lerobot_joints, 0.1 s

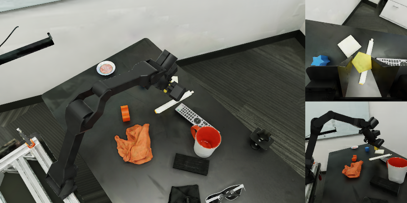R joints 4 123 100 -34 -2 -3, 541 41 89, 54 8 -84, 13 -99 0, 34. Camera 78 -380 936, 36 40 -84, 75 -67 0
{"j1.pos": 3.7, "j2.pos": 123.2, "j3.pos": 100.2, "j4.pos": -34.4, "j5.pos": -2.3, "j6.pos": -3.3, "grip.pos": 40}

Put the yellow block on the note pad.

{"j1.pos": 7.7, "j2.pos": 135.8, "j3.pos": 120.2, "j4.pos": -41.6, "j5.pos": -0.6, "j6.pos": -0.4, "grip.pos": 28}
